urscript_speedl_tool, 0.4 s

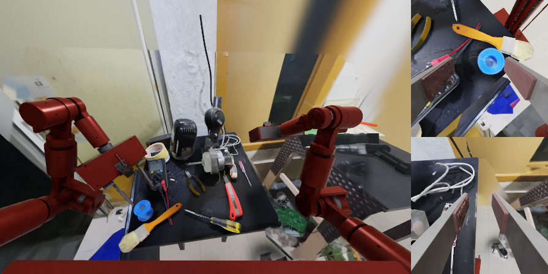R 235 388 484, -11 74 66, 99 0 15, 32. L -213 421 248, 40 88 -25, -54 1 -84, 69. Base. Head 0 37. Camera 513, 0 61 79, 100 0 0

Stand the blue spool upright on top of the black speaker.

speedl(in_tool([-0.010, 0.005, 0.013, -0.01, 0.00, 0.00]), a=5) # right
rq_move(167) # right
speedl(in_tool([0.015, 0.062, 0.066, -0.02, -0.01, 0.02]), a=5) # left
rq_move(65) # left
set_base([0.000, 0.000, 0.001])
set_head([0.00, 0.00])
